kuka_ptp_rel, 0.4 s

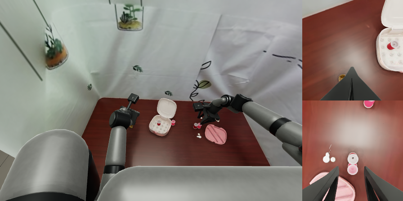R joints -19 41 -27 -82 -21 -1 -71, 509 -216 76, -4 38 -92, 99 11 0, 40. L joints 21 4 -4 -126 -42 55 -53, 518 150 104, 57 -31 -76, -47 -88 1, 0. Torso joints 699. Base. Camera 64 58 697, 69 0 -72, 0 -100 0

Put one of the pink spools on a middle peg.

R: PTP_REL {A1 -1.48, A2 -2.84, A3 1.59, A4 7.46, A5 -3.22, A6 -8.41, A7 -2.27}
R: GRIP(40.6)
